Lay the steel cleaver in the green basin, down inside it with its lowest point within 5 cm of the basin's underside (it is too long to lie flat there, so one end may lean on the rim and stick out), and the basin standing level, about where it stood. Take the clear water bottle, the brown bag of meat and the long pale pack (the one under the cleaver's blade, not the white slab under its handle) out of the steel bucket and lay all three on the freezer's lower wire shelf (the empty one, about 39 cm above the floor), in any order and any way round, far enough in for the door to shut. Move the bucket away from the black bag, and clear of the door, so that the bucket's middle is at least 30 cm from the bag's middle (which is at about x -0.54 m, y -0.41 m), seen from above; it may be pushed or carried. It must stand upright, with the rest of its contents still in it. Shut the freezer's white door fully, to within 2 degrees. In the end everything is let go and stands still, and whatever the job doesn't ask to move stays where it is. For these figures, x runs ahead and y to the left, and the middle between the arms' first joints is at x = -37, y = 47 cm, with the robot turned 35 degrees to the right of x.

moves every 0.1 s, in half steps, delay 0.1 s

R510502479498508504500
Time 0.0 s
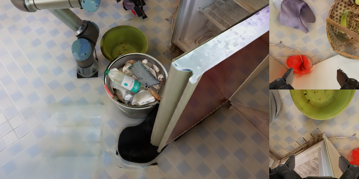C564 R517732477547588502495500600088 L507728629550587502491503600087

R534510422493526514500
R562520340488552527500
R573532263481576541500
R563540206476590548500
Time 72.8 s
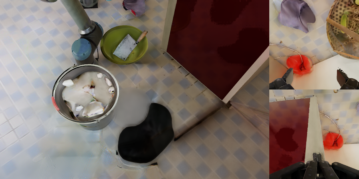C564 R546697481551579536444499583008 L507728629550587502491503600087

R439446452498500500540
R441446452498500500540
R441446452500500500540
R462464469500500500539
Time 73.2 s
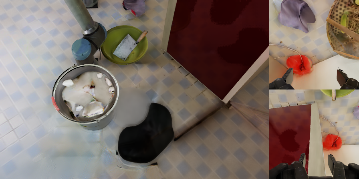C564 R535687473550579535444500583055 L507728629550587502491503600087

R483484487500500498527
R500500502500500500515
hold
hold
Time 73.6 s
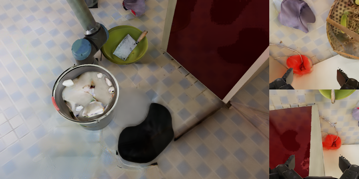C564 R532684470551579535444500583088 L507728629550587502491503600087

hold
hold
hold
hold
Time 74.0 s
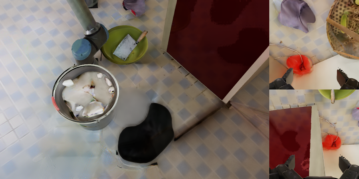C564 R532684470551579535444499583088 L507728629550587502491503600087

hold
hold
hold
hold
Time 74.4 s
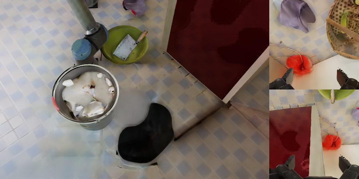C564 R532684470551579535444499583088 L507728629550587502491503600087

hold
hold
hold
hold
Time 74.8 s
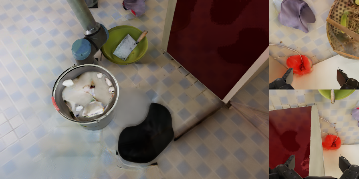C564 R532684470551579535444499583088 L507728629550587502491503600087

done
